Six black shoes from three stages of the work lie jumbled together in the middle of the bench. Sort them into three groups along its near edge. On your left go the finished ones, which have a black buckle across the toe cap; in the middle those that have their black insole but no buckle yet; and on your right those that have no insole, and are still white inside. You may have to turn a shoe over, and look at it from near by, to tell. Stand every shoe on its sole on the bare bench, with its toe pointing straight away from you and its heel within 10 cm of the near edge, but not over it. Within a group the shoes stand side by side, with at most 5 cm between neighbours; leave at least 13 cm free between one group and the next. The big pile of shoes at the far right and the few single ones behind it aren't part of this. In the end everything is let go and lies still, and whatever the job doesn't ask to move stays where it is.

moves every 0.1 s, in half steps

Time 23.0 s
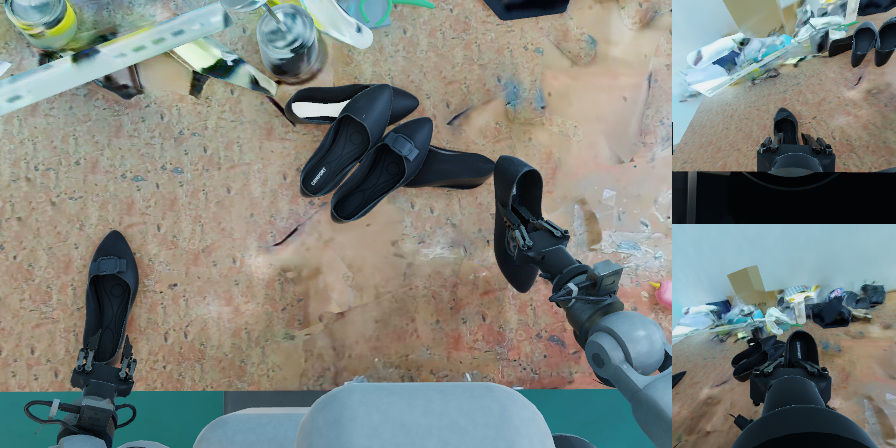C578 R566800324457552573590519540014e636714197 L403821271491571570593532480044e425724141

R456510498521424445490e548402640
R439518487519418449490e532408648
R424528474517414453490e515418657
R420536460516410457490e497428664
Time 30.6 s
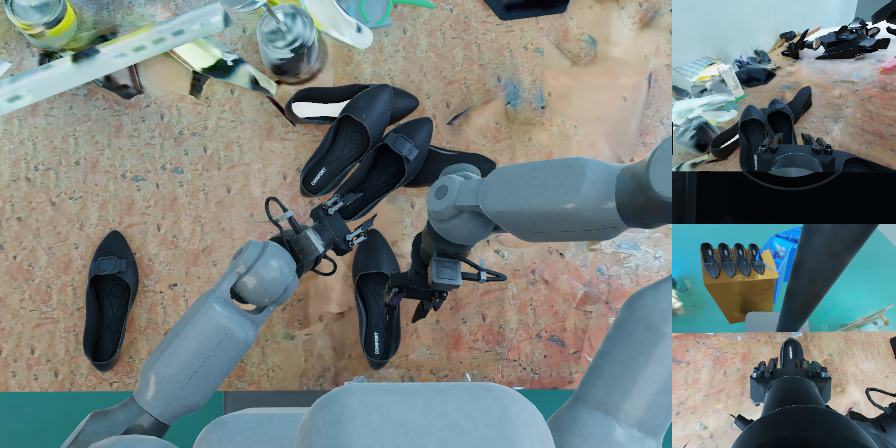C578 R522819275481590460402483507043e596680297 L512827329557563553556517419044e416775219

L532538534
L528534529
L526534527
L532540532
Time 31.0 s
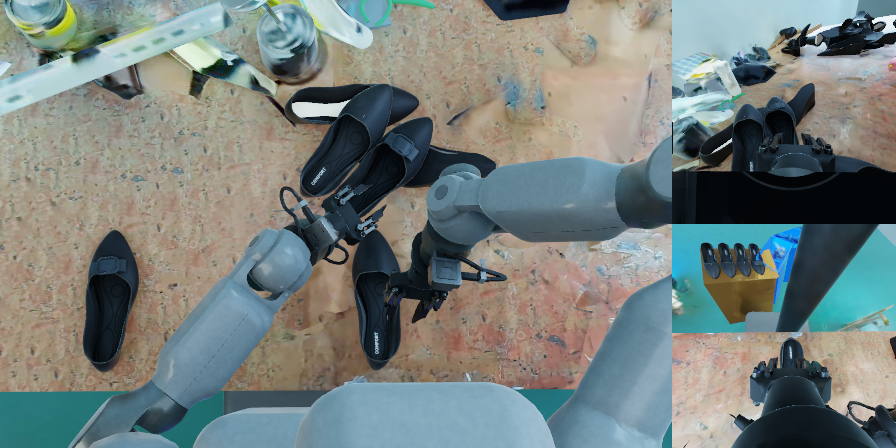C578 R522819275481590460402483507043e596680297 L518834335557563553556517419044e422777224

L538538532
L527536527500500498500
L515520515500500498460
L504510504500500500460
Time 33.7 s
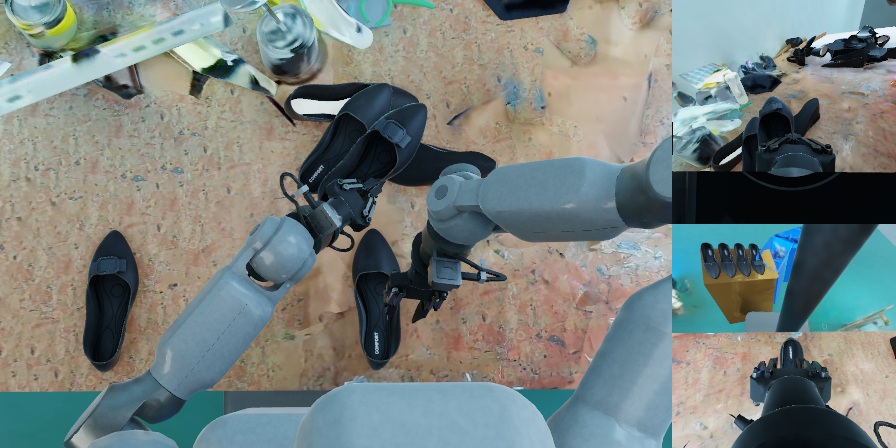C578 R522819275481590460402483507043e596680297 L517821338556561556561516422006e418776226

L416522463502484496496e423470444
L399520455502480496496e410458437
L387516446500476496496e400444433
L378512437498474496496e396428436
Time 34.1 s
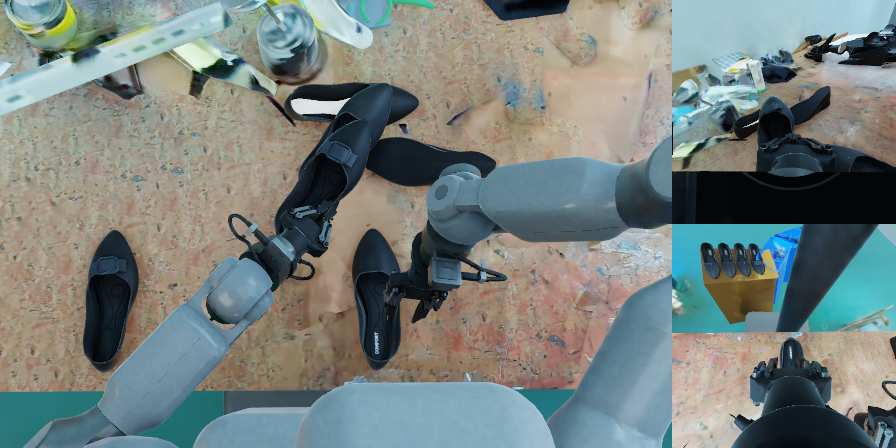C578 R522819275481590460402483507043e596680297 L495824329549558565573514433006e400766214

L374506429496470496496e397414440
L368506423492468498496e399402447
L369504417488466501496e406392461
L369502413486466505496e414386475
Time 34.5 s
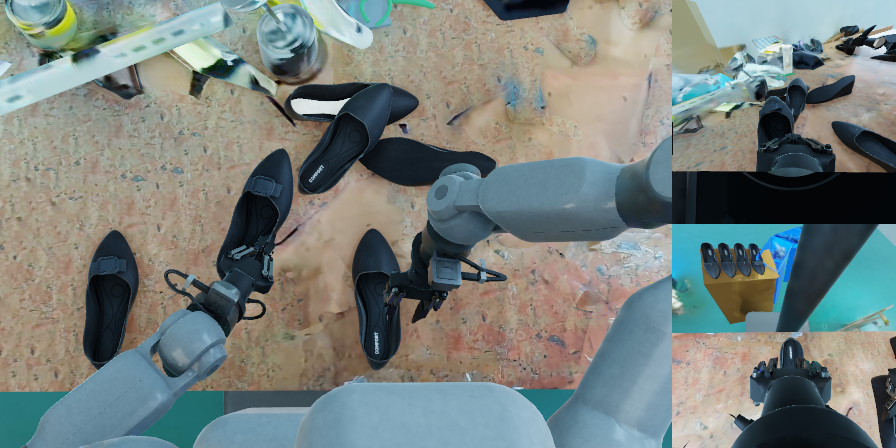C578 R522819275481590460402483507043e596680297 L467826313532562571588509453006e381747205

L375502409482466507496e425386486
L383504408480468509496e438390499
L393500414481472511496e450400509
L407500419483476511496e461412516
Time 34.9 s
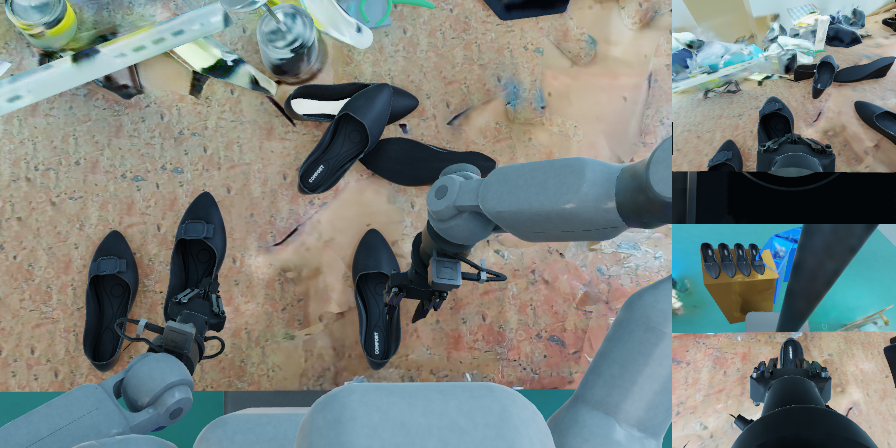C578 R522819275481590460402483507043e596680297 L442827295511573567596510474006e369726205

L424498430485480511496e471428518
L443498445487484511496e481450517
L468498468492492506496e491472511
L489498489e496488504
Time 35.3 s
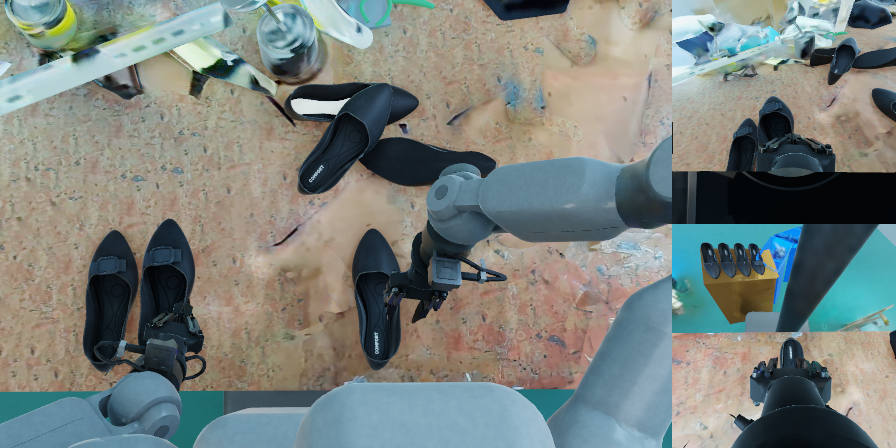C578 R522819275481590460402483507043e596680297 L432826285501578562597514482006e365716207

L496502496
hold
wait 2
L498530500
L496560500500498500496
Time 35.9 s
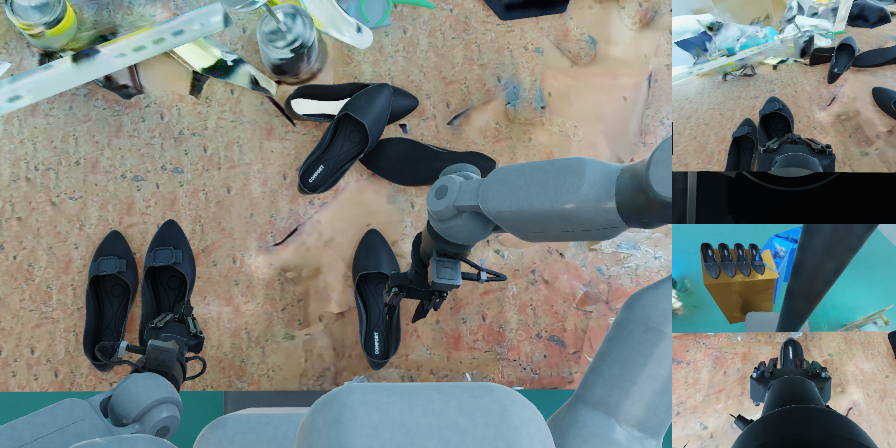C578 R522819275481590460402483507043e596680297 L432829285501578562597513482006e366718206

L494554498
L494550500
L498558504
L496562498
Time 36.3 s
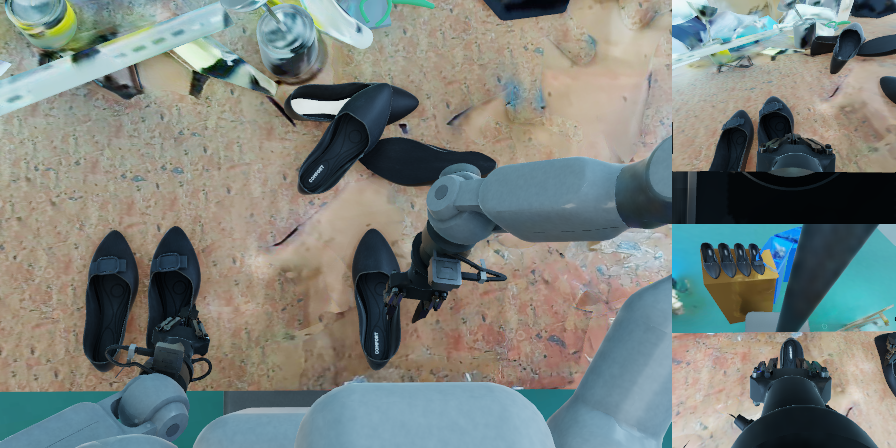C578 R522819275481590460402483507043e596680297 L432841285501578562598513482006e370727202

L492552500
L494528504500498500520
L498510502500498500520
L500502502500500500516
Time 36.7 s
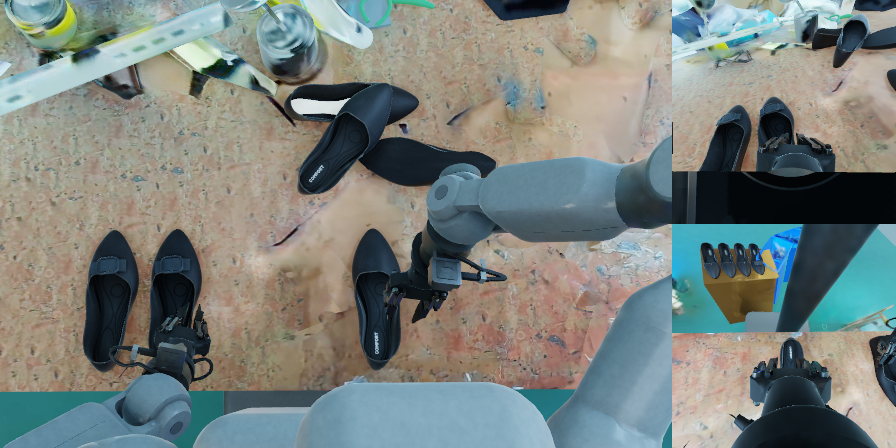C578 R522819275481590460402483507043e596680297 L432845285500578562598513483022e372731201

L500502500500500500505
hold
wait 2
L500478492
L499452484
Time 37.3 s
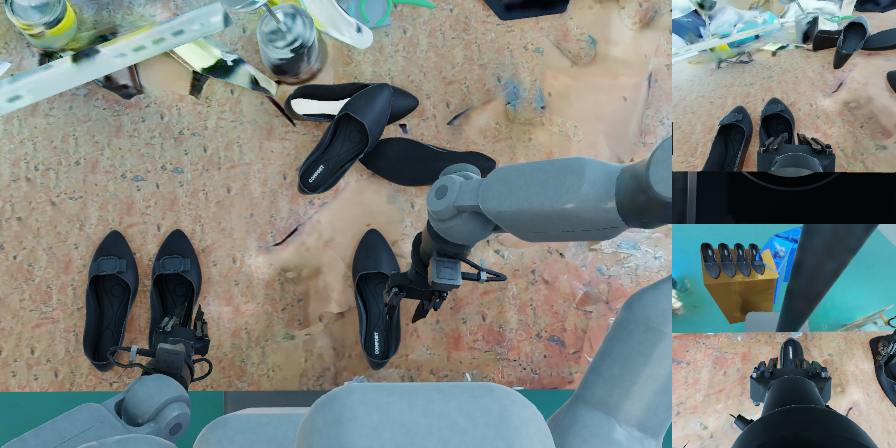C578 R522819275481590460402483507043e596680297 L431843284500578562598513484024e370728202

L503434480500500500520
L505428478500500498520
L507422478500502498514
L507418478
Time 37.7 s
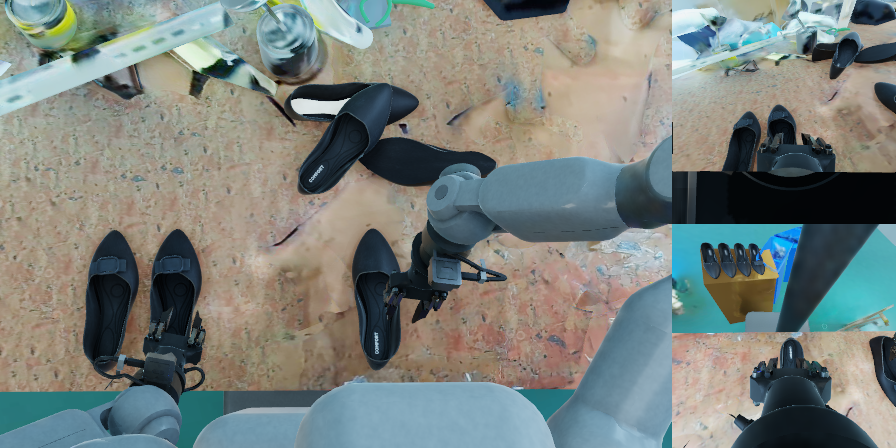C578 R522819275481590460402483507043e596680297 L431828281500578563598514484043e365716206

L507450486
L508484494
L502502496
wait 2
R486508529504508502500e498506502
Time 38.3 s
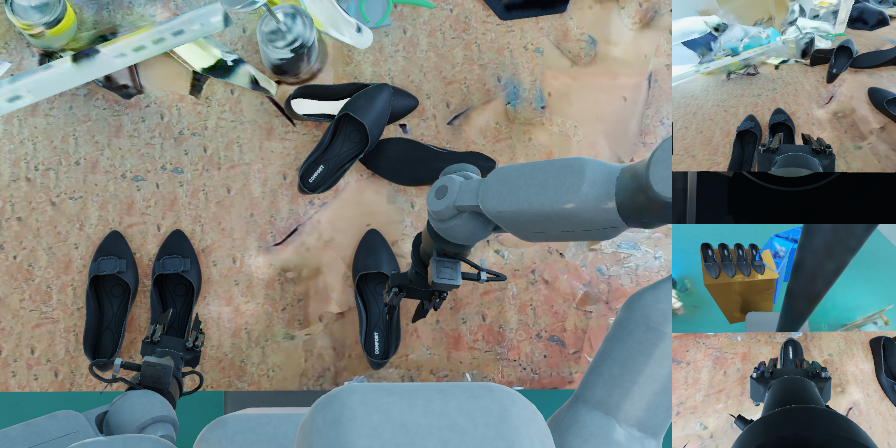C578 R521820276481590460402483508043e596680297 L432824280500578563598513483044e364711209

R450526605514528505500e492522508
R413540699529552510500e487542515
R402538766537568516500e481554517
R421528781537572516500e481558515
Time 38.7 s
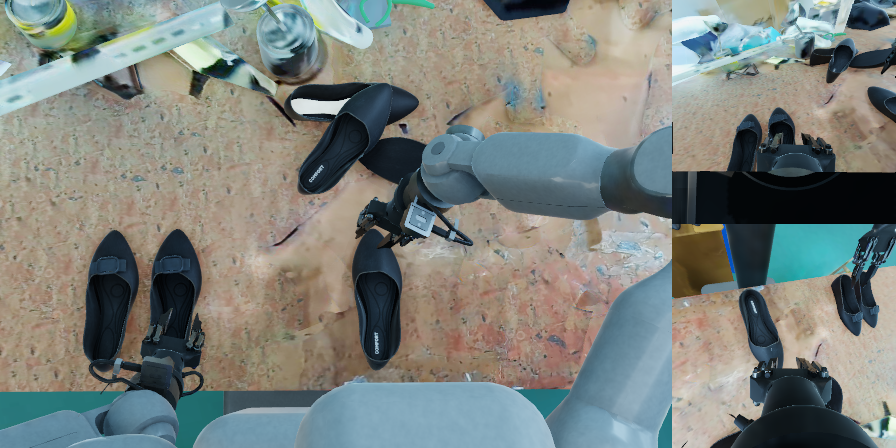C578 R507826318464593490413471540043e594687299 L432824280500578563598513483044e364711209

R454516749533564512500e483554513
R477506662521542509500e486538509
R490502565508516504500e492518504
R495502514
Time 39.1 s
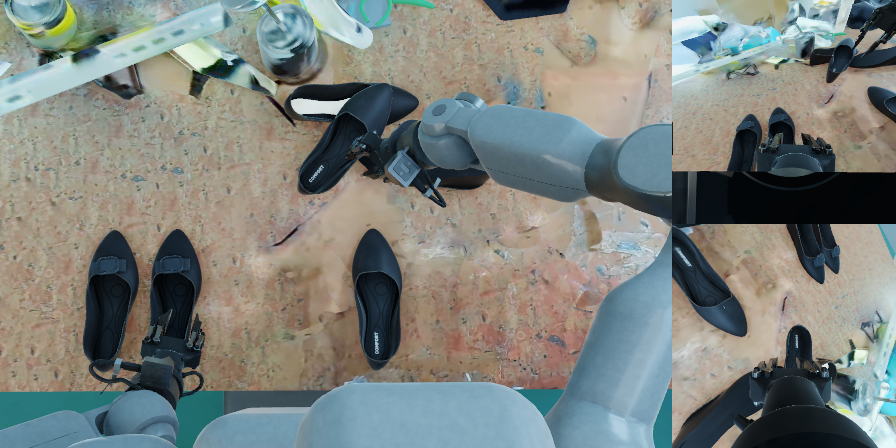C578 R503826346460591511427461556043e592693300 L432824280500578562598513483044e364711209

R492500500
R496500500
R496500500
hold
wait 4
